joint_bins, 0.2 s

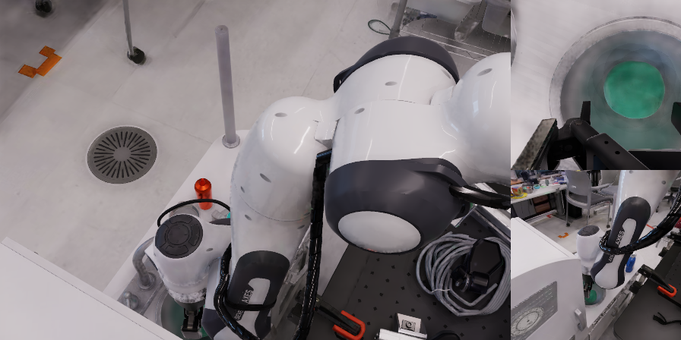R joints 16 75 1 -94 -12 169 -1, 543 184 14, 2 -1 -100, -49 87 -2, 76. Camera 270 412 1059, 28 -45 -85, -85 -53 0

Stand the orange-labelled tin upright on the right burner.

113 116 130 117 112 124 104 221
